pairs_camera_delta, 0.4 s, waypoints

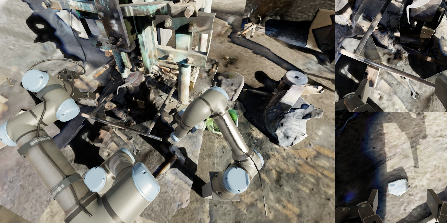R 56 105 1385, -23 31 92, 76 -54 36, 68. L -438 -69 800, 2 11 99, 100 -3 -1, 88. Camera 1502, -1 -55 -84

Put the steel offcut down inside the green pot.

R: position x=-8 y=+12 z=+28 rotation rx=+0.0 ry=+0.0 rz=+0.0 grip=-11
